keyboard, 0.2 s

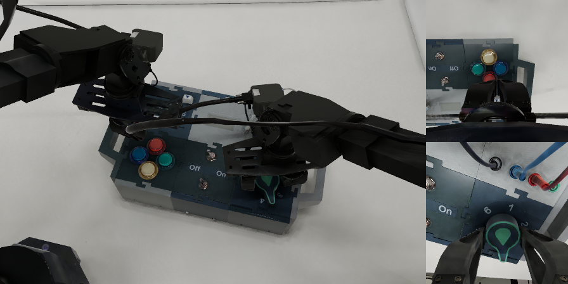R 90 640 257, 0 100 -2, 99 1 11, 41. L -120 586 319, 0 100 0, -97 0 25, 0. Camera 741, 0 89 46, 100 0 0

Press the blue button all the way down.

R> e10 x11 L> a2 s3
